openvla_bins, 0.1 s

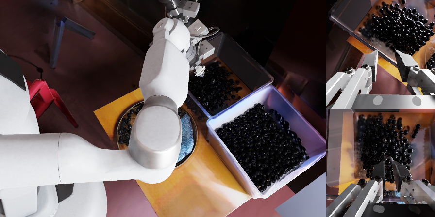R 133 -125 1048, 38 22 90, 57 71 -41, 15. L 95 -262 1085, 43 58 69, -35 81 -47, 31. Camera 1018, 0 -51 -86

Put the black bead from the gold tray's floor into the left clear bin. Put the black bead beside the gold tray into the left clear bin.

131 129 137 129 127 128 0 124 126 128 128 129 129 81
